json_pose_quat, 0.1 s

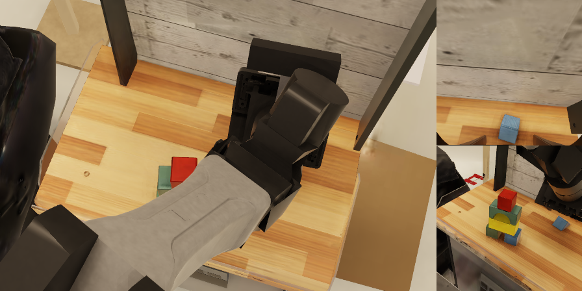R 345 -87 53, 76 7 -65, 9 -100 0, 61. Camera 40 -103 753, 35 11 -93, 30 -96 0
{"arm": {"position": [0.345, -0.087, 0.053], "rotation": [0.019, -0.908, -0.039, -0.417], "gripper": 0.061}}

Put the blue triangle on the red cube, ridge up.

{"arm": {"position": [0.348, -0.088, 0.052], "rotation": [0.018, -0.906, -0.040, -0.420], "gripper": 0.062}}
